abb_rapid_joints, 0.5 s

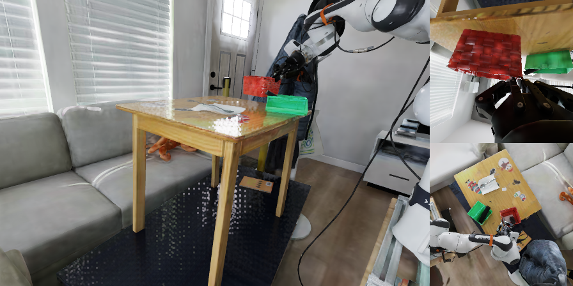R joints -49 37 14 -68 43 76 -125, 603 -226 118, 13 83 -54, -99 7 -13, 11. Camera 79 701 146, 64 -70 -32, -72 -69 7
MoveAbsJ [-48.9,36.7,13.9,-68.5,42.6,76.2,-125.1], vmax, fine, tool0;
g_MoveTo 11.2;

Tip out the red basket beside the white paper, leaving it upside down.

MoveAbsJ [-42.4,32.2,13.4,-68.4,37.7,81.9,-119.9], vmax, fine, tool0;
g_MoveTo 0.2;
